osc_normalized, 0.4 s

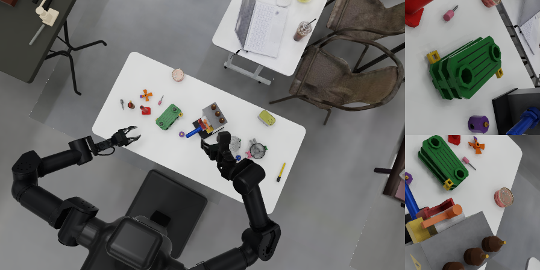R 512 -69 306, 38 55 -74, 58 -77 -26, 69. L 382 323 96, 71 -46 -54, -62 -77 -16, 44. Camera 423 -72 1383, 9 4 -100, 45 -89 0

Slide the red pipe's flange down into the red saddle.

[0.000, 0.000, 0.000, 0.000, 0.000, 0.000, -0.31, 0.243, 0.147, -0.074, 0.016, 0.169, -0.089, 0.15]
